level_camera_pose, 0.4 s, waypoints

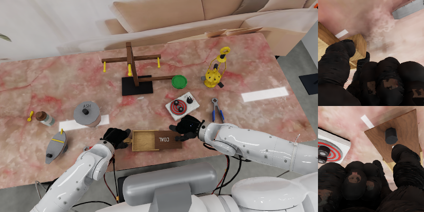R 83 832 237, -42 87 -27, 55 0 -84, 33, tips 8 -123 200, 6 -170 199, 8 -122 130, 21 -121 123, 31 -118 111. L -160 889 217, 51 86 -5, -13 14 98, 21, tips -4 125 187, -7 163 190, -1 122 125, 9 123 120, 18 125 100. Camera 914, 0 91 41, 100 0 0
R521708309458587473555500416033t500500500i500500500m500500500r500500500l500500500 L460722304551586495487514598021t500500500i500500500m500500500r500500500l500500500

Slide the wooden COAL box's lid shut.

R521708306458587473553500415035 L460722304551586495487514598000
